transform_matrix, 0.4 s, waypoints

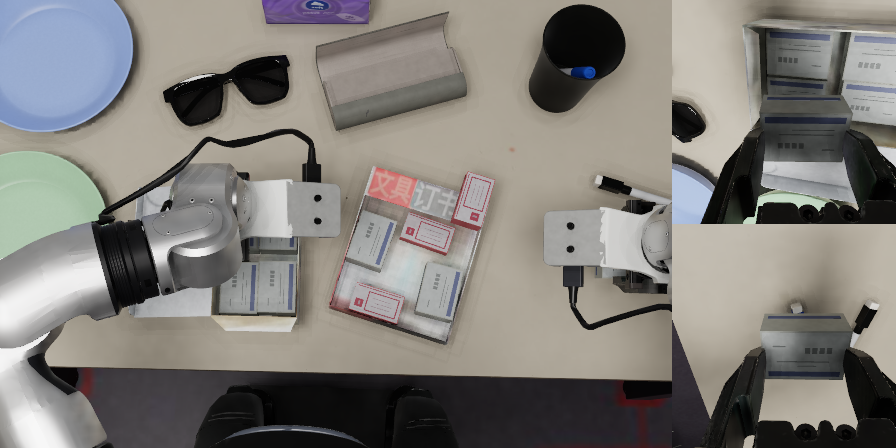R 276 -282 96, 17 0 -99, 99 0 17, 48. L 296 93 91, 16 1 -99, -99 -3 -16, 48. Camera 94 -10 905, 24 1 -97, 3 -100 0
right matrix: 0.001 0.986 0.167 0.276 1.000 -0.001 0.003 -0.282 0.003 0.167 -0.986 0.096; gripper: 0.048
left matrix: 0.033 -0.987 0.157 0.296 -0.999 -0.032 0.005 0.093 0.000 -0.157 -0.988 0.091; gripper: 0.048

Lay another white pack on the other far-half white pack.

right gripper: 0.037
left matrix: 0.006 -0.987 0.158 0.299 -1.000 -0.005 0.002 0.098 -0.001 -0.158 -0.987 0.066; gripper: 0.037
